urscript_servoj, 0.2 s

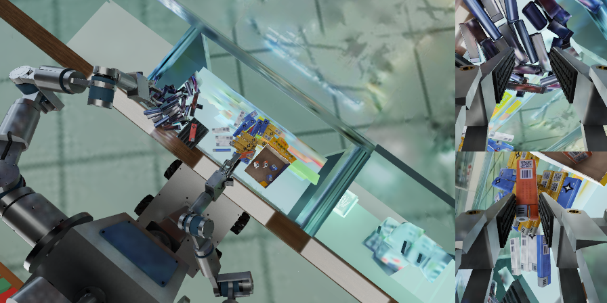R joints 115 -101 -137 -98 -28 85 108, 471 -38 93, 81 0 -59, -53 -42 -74, 24. L joints -137 -48 148 -120 -52 99 165, 467 371 149, 20 0 -98, 73 67 15, 38. Camera 364 -69 1125, 10 8 -99, 62 -79 0
servoj([2.0021, -1.7650, -2.3827, -1.7090, -0.4907, 1.4758, 1.8920]) # right
rq_move(189) # right
servoj([-2.3947, -0.8312, 2.5828, -2.0892, -0.9160, 1.7323, 2.8846]) # left
rq_move(150) # left

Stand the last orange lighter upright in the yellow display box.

servoj([2.0024, -1.7676, -2.2179, -1.8614, -0.3197, 1.5599, 1.9975]) # right
rq_move(204) # right
rq_move(146) # left
